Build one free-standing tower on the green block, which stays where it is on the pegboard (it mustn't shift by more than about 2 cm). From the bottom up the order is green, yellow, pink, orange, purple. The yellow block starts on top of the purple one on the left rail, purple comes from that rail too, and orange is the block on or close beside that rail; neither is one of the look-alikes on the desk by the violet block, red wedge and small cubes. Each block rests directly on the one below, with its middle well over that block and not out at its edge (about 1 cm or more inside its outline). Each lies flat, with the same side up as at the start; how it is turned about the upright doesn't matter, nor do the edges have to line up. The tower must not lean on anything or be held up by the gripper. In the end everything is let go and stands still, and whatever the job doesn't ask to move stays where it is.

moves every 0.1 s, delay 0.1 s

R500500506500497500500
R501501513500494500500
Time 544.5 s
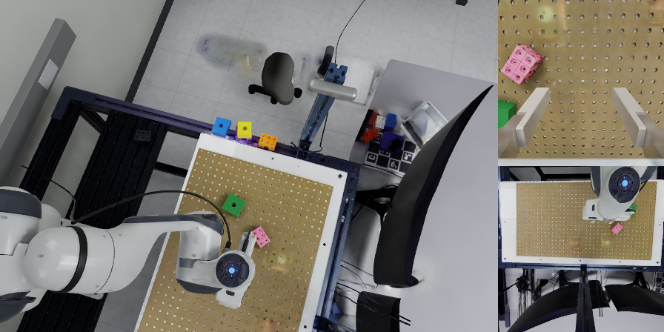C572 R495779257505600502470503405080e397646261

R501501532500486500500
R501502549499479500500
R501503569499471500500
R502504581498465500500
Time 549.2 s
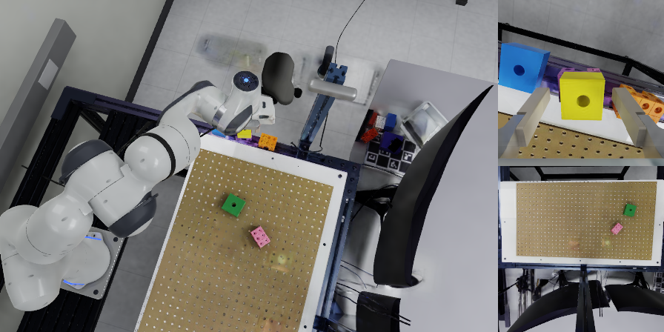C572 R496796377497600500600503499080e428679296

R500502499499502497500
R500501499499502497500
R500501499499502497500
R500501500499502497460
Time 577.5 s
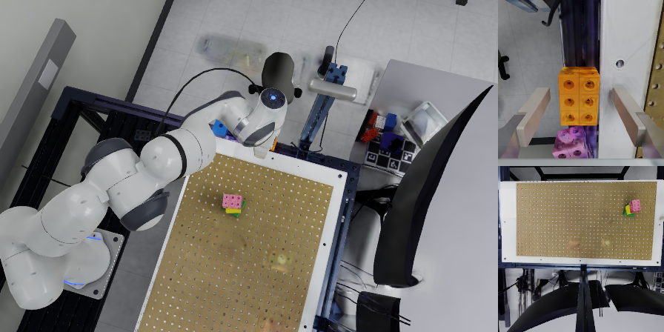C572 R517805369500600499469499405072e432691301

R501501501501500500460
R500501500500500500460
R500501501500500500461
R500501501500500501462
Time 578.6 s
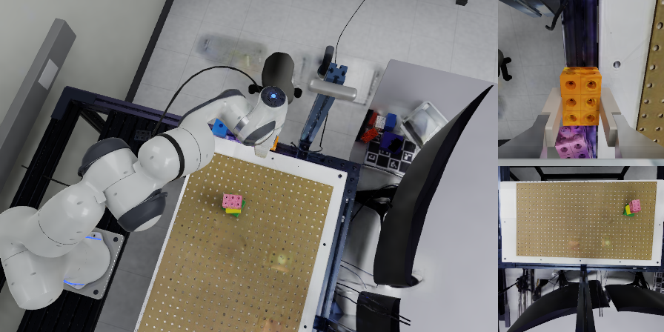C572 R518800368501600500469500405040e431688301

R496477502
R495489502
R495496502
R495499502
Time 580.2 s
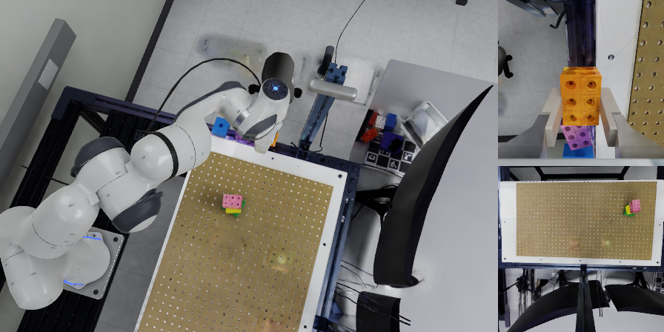C572 R517792369499600500469499405040e429685300

R497496496
R494491492
R486483479
R478476466500498500490
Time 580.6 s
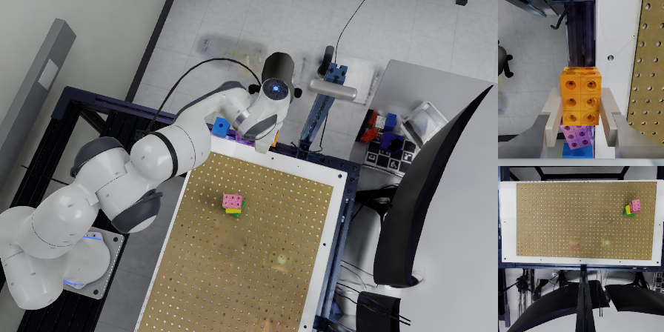C572 R517791368499600500469500405040e429683299

R468470448500495500490
R461465435501493499490
R454463425501491499490
R450463420500490498490
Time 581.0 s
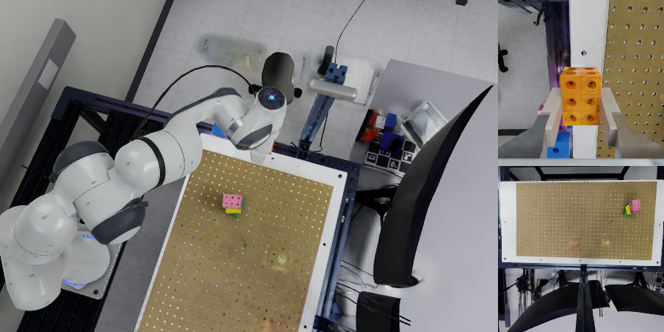C572 R512783356498600500474499403040e423671291

R448464420500489498490
R448464422500489498490
R452468425500490498490
R457471428501492497490
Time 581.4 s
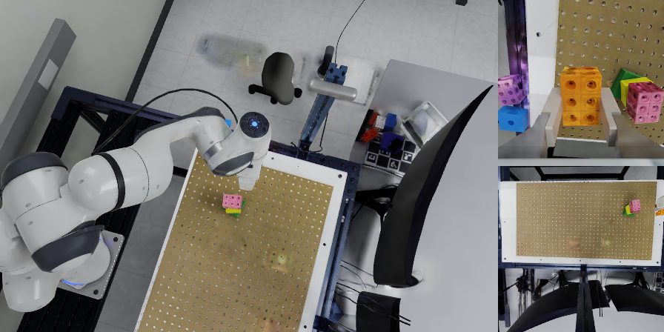C572 R498771330497600499487499401039e407653278

R465483439501495497490
R472495448501497497490
R481509465501499497490
R489519479501500497490
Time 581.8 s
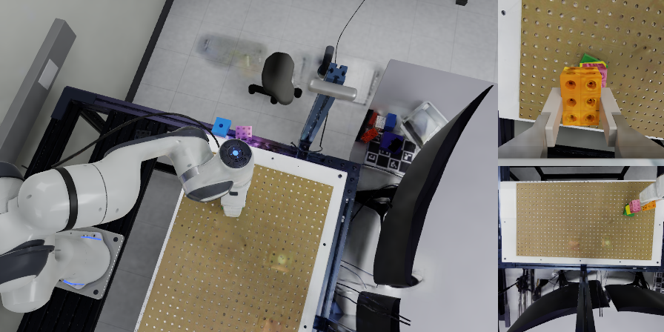C572 R489767314497600499492499400039e396645273

R495522490501500497490
R499521495501500497490
R502516498501500497490
R504514498
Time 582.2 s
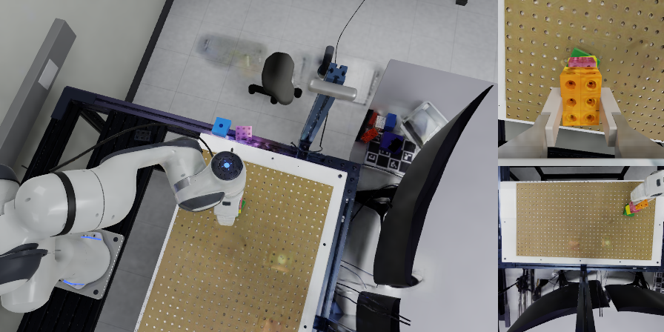C572 R485772310497600500492499400039e394645272

R506511499
R506510498
R507507499
R507506499
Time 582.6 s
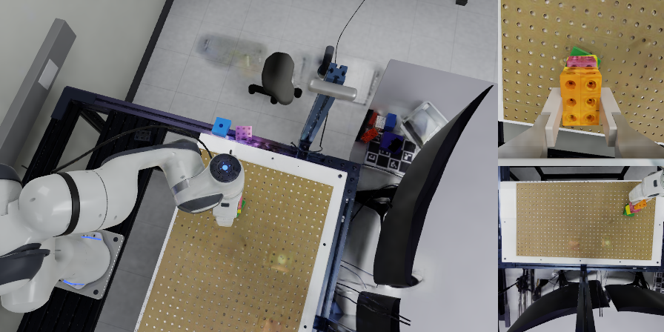C572 R485774310498600500492500400039e395645272

R507505499
R507504499
R507504499
R508504499
R506504499
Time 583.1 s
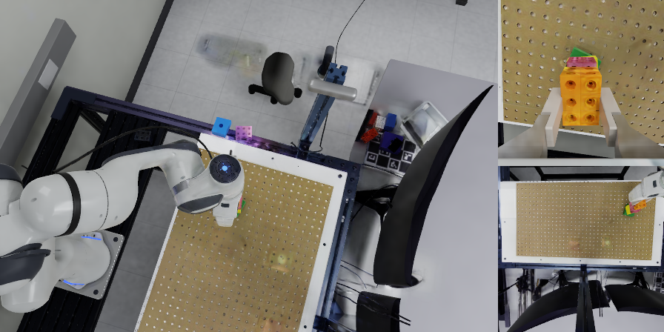C572 R485775310498600500492500400039e395645272

R504503499
R502502499
hold
hold
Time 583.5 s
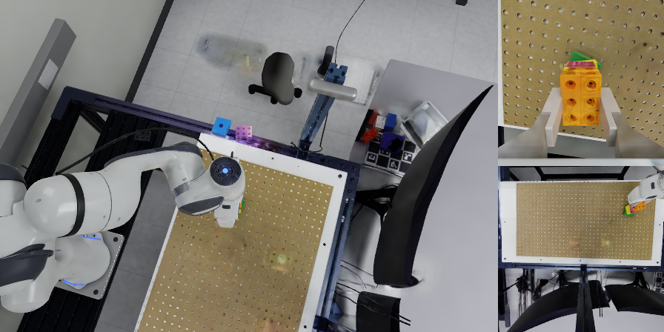C572 R486776310499600501491501400039e396645272

hold
R500499501499500500540
R500499500499500500540
R500499500499501500534
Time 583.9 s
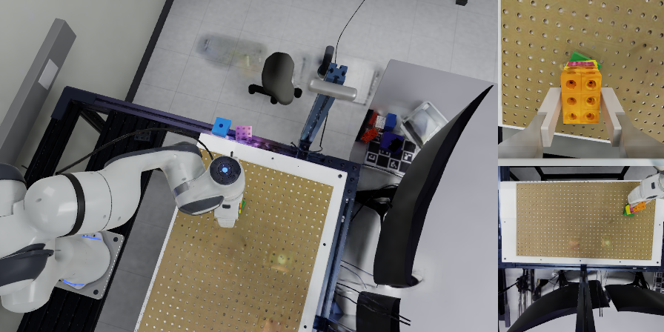C572 R486776310500600500492500400056e396645272

R500499500500501500514
hold
hold
hold
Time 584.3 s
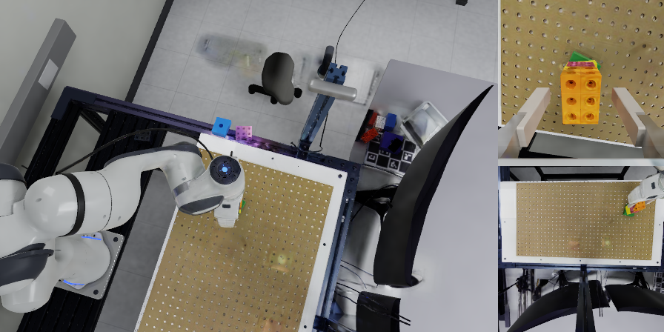C572 R486776310500600500493500400079e396645272

hold
R497492499
R494485498
R494467499
R493450500
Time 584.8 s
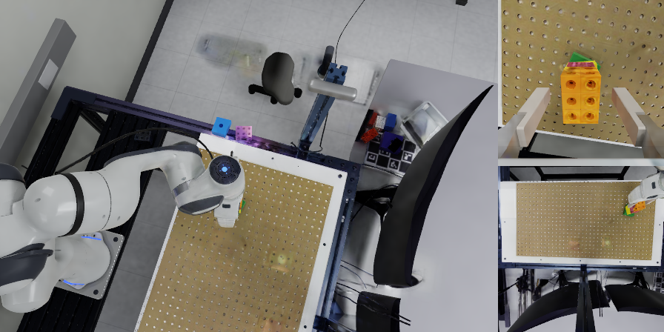C572 R487775309500600500492500400079e395645272

R497445513
R500448526
R503473549502499501500
R506498566
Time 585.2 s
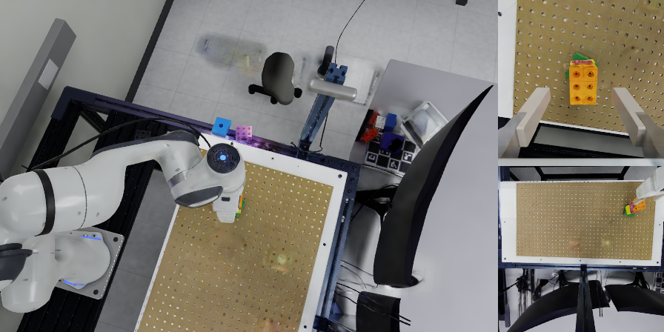C572 R488761312502600498492499400079e389643272

R507524580502498503500
R509542586501498504500
R513553589500498503500
R516557590501498502500
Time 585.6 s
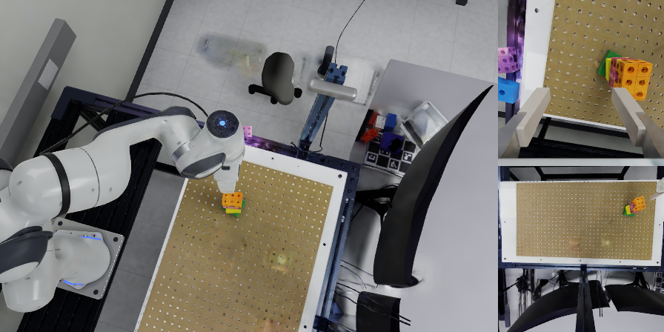C572 R488763334502600499494499400079e396647277

R516556588501498502500
R516553586501498502500
R514546573
R512541561
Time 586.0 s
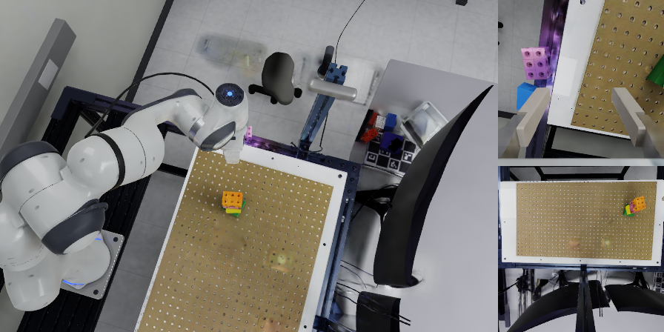C572 R489779359501600499496499400079e411658288

R509533538
R507525521
R506515508
R505507502
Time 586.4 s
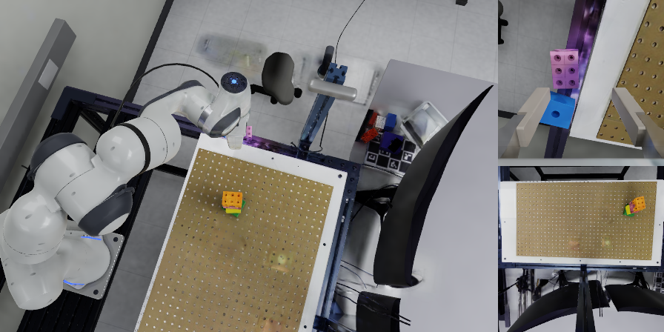C572 R490789372500600500497500400079e418667296

R504503500
R503502501
R502502501
R501502501
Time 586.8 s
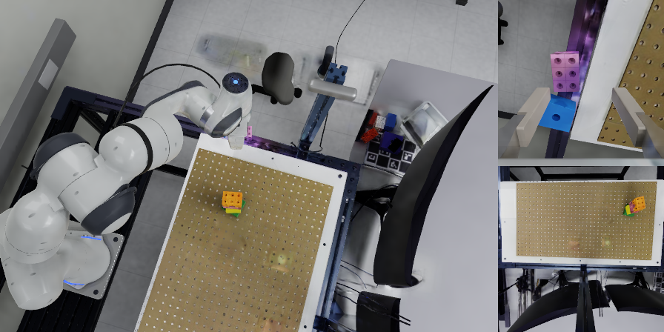C572 R491789372500600500497500400079e419668296

R501503501
R501503501
R501502501
hold
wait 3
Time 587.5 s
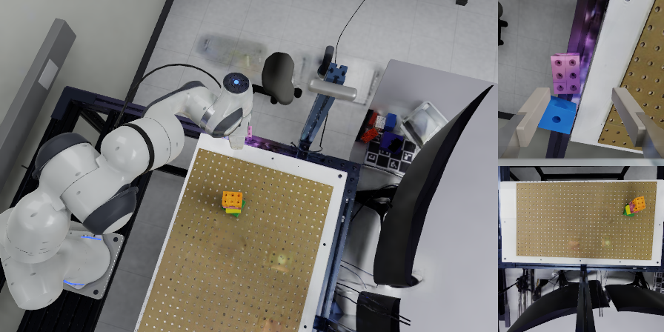C572 R492790372500600500497500400079e420669296

hold
R504501506
R509502512
R514510518
R517517523
R514525518
